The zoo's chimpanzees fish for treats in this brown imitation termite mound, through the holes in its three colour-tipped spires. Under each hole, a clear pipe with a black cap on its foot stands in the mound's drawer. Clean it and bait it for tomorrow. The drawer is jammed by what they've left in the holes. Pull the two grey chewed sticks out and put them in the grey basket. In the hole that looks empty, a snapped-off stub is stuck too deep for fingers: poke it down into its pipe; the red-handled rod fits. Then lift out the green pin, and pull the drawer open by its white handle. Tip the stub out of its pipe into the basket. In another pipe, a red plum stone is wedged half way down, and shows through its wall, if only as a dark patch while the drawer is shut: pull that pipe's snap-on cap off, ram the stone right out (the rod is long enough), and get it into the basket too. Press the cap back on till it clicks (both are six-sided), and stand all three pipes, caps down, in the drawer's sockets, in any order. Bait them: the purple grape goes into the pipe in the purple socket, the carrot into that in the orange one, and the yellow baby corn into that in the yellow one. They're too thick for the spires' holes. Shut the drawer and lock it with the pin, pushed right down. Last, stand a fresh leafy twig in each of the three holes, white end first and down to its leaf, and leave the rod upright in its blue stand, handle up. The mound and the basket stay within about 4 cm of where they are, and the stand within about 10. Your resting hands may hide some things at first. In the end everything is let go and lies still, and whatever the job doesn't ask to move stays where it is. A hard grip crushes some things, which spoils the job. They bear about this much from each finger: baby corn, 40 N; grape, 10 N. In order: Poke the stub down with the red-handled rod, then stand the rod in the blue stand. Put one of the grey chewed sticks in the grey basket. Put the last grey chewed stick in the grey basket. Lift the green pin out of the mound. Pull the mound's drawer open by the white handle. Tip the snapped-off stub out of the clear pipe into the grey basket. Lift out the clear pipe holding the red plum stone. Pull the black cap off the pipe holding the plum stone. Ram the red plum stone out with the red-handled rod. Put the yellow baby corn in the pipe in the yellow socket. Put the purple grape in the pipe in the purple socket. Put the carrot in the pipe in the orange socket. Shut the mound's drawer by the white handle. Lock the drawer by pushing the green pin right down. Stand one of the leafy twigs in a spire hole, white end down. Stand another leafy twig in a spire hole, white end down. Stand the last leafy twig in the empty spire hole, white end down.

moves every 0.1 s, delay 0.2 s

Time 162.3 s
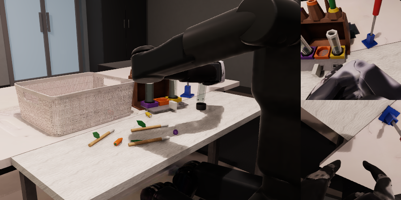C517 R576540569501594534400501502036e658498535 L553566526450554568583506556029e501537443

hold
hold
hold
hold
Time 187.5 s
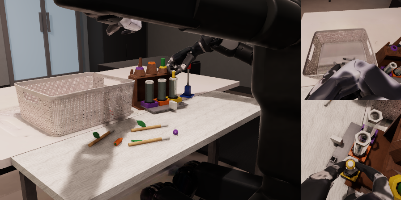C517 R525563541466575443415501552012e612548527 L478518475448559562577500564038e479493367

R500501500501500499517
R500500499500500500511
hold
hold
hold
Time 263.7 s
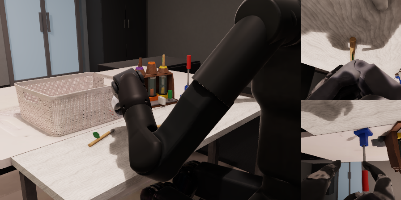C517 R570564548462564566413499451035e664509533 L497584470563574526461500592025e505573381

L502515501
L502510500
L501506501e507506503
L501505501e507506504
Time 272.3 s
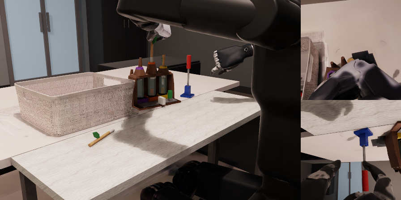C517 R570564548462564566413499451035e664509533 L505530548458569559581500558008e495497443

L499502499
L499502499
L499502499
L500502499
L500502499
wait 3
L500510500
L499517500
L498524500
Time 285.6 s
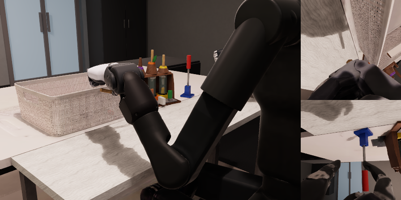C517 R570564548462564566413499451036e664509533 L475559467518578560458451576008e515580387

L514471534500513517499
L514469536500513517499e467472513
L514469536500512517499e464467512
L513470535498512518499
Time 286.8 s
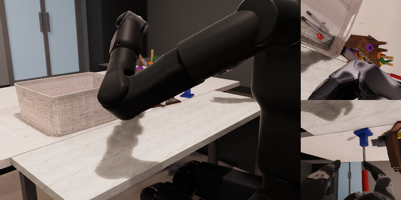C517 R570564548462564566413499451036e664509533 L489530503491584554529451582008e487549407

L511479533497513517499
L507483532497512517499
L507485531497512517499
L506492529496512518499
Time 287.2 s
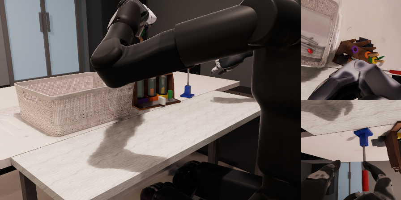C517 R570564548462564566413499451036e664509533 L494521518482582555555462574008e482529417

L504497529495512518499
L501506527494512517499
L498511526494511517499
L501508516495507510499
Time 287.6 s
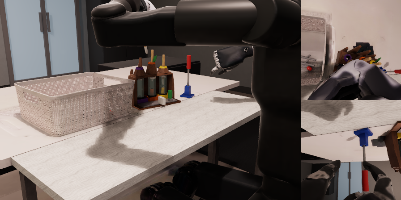C517 R570564548462564566413499451036e664509533 L495520529473579555573479565007e482509423

L500508514496505508499e514477519
L501509515496506507499e515482520
L497511515496505508499
L502506510498504505499
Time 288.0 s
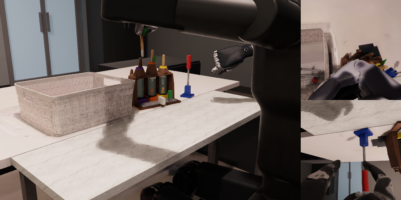C517 R570564548462564566413499451036e664509533 L495523535467578554581494558007e486498431

L502508506
L500510504e507493507
L499511504e507492507
L497510504
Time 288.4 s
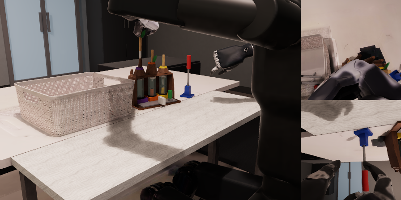C517 R570564548462564566413499451036e664509533 L494525539465577554584499555007e490495436

L500505503
L502506502
L502509502e505495505
L502509501e506493505
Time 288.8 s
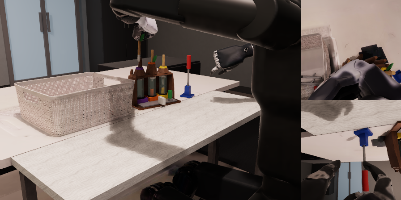C517 R570564548462564566413499451036e664509533 L493528540464577553584501555007e491494438

L500508500
L502501500
L503500501
L502500501
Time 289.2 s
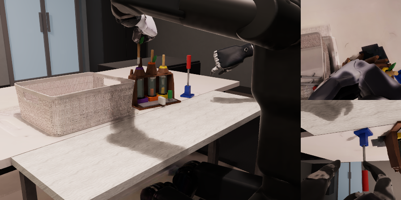C517 R570564548462564566413499451036e664509533 L492531540464577553584501555007e492492439

L503501500
L502501500
hold
hold
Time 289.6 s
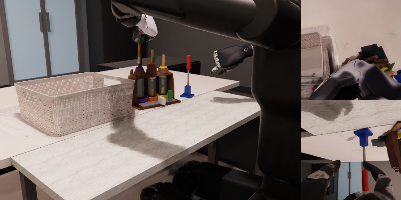C517 R570564548462564566413499451036e664509533 L493531540465577553584501555007e492492439

L502504500
L502507500
L502509500
L501510500
L501510499e504497503
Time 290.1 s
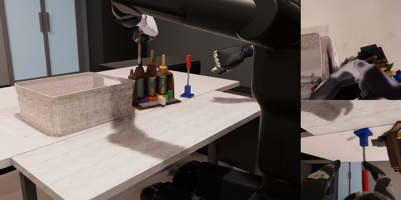C517 R570564548462564566413499451036e664509533 L493531540465577554584500554007e492492439

L500510499e504495504
L499509499
L501506500
L501504500
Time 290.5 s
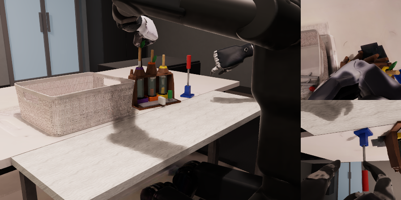C517 R570564548462564566413499451036e664509533 L493535540465577553584500555007e493493440

L500503500
hold
hold
hold
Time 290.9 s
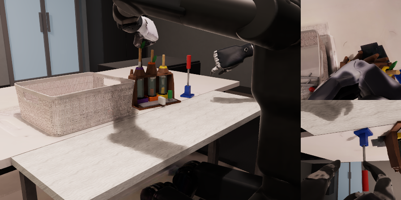C517 R570564548462564566413499451036e664509533 L494535540465577553584500555007e493493440

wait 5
L499507500500501500499
L498514500500502500499
L497521499500503500499
L498523499
L498516500
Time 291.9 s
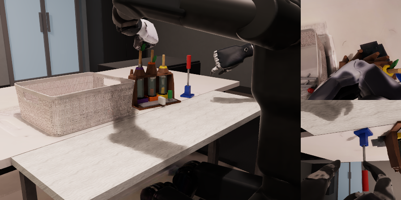C517 R570564548462564566413499451036e664509533 L494538540466577554585500552007e493495441

L499513500499501500499
L499512500500502500499
L499512500
L499510499e503502504
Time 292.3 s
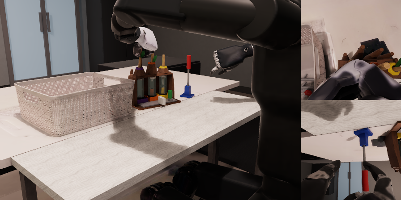C517 R570564548462564566413499451036e664509533 L493544540468577555586500551007e493499442

L499508500499501500499e504501504
L498508499
L499506501
L499507500500501500499
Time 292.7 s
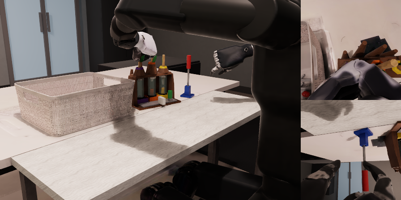C517 R570564548462564566413499451036e664509533 L493548540468577555587500550007e494501443

L499509499
L499507499
L499504500500501500527
L500501500500501501527
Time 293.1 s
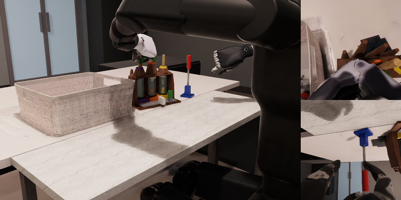C517 R570564548462564566413499451036e664509533 L493551540469577555587500549007e494503444

L499501500500500501515
L499500500500500501505
hold
hold
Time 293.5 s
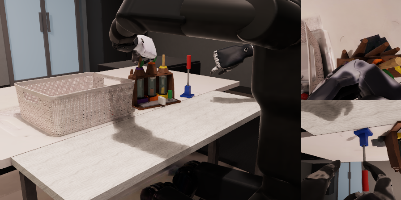C517 R570564548462564566413499451036e664509533 L493551540469577556588500548021e494503443

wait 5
L504490492
L508480484501499499500
L511473476501500499506
L504471472501499499506
L500474468502499500512
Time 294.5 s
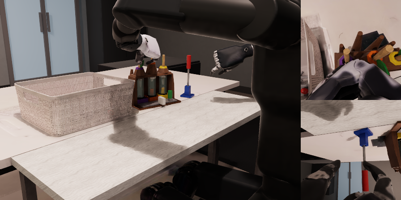C517 R570564548462564566413499451036e664509533 L496550536469578555588502548021e492499440

L498479465502498501511
L495484465502498501507
L495483465502498501506
L495483465502498501505
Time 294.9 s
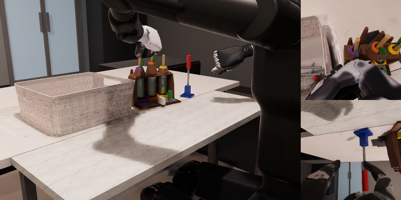C517 R570564548462564566413499451036e664509533 L497542525467576556587501550030e486490428

L495483466
L494483465502498500500e490492460
L494483464502497501500e490493458
L495483465502497500500
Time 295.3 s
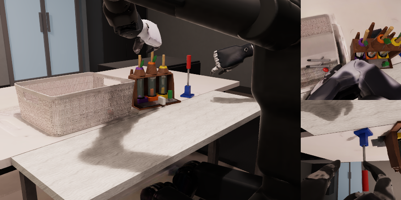C517 R570564548462564566413499451036e664509533 L496537514466575557586501551032e482484416

L496484465502498500500
L496482466502498501500
L496483468502497501500
L497488480
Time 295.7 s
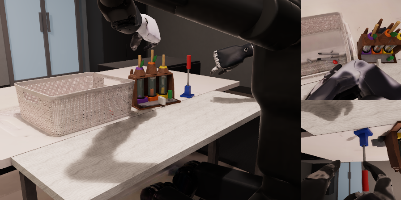C517 R570564548462564566413499451036e664509533 L494532499463574556584501554032e480481400

L498490483
L497492483e499501479
L498493483501499500500e500502479
L497494486
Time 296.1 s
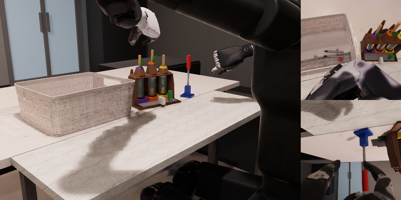C517 R570564548462564566413499451036e664509533 L493527491461572557583501555032e480479391

L499496489
L499496491
L500496491500500501500
L500496491
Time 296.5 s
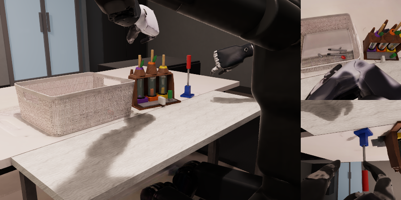C517 R570564548462564566413499451036e664509533 L492525486460572557582500557032e480479385

L500496492
L500497493
L500498496
L501499498
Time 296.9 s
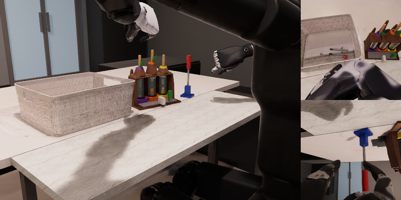C517 R570564548462564566413499451036e664509533 L492524483459571558582501557032e480479382

hold
hold
hold
hold
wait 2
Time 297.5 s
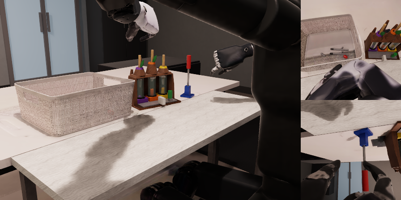C517 R570564548462564566413499451037e664509533 L492524483459571557582501557032e481478381

hold
hold
hold
hold
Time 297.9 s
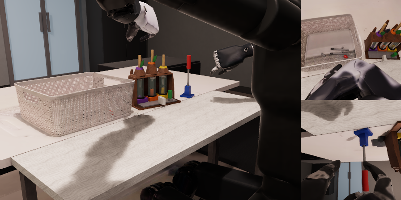C517 R570564548462564566413499451037e664509533 L492523483459571557582501557032e481478381

hold
hold
hold
hold
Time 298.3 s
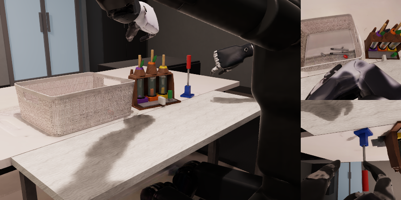C517 R570564548462564566413499451037e664509533 L492523483459571557582501557033e481478381

hold
hold
hold
hold
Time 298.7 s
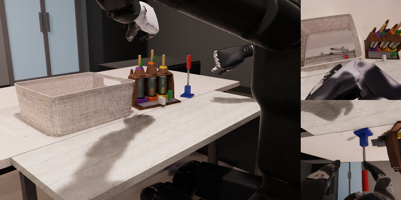C517 R570564548462564566413499451037e664509533 L492523483459571557582501557033e481478381

done
